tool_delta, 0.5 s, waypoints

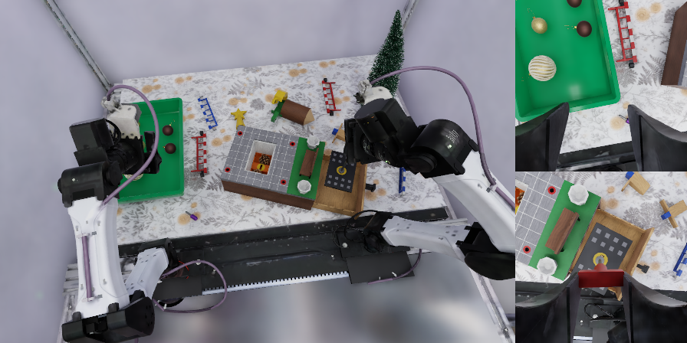R 225 597 369, -12 71 70, 98 -2 19, 42. L -302 631 369, 6 66 75, 100 -1 -7, 63. Camera 881, -2 89 46, 100 2 0

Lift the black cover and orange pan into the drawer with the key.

R486497523503497495458 L500500500500500500501
